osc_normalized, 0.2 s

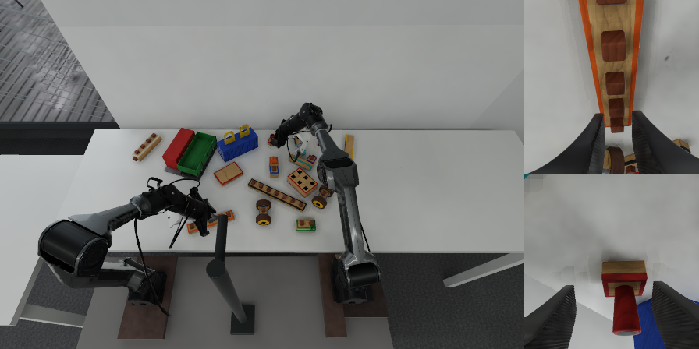R 558 -99 34, 23 49 -84, -91 42 -1, 55. L 206 121 56, 18 -44 -88, 94 34 2, 18. Camera -175 -37 889, 54 0 -84, 0 -100 0

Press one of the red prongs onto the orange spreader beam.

[0.003, 0.009, -0.024, 0.001, -0.005, -0.004, -0.21, 0.000, 0.000, 0.000, 0.000, 0.000, 0.000, 0.61]
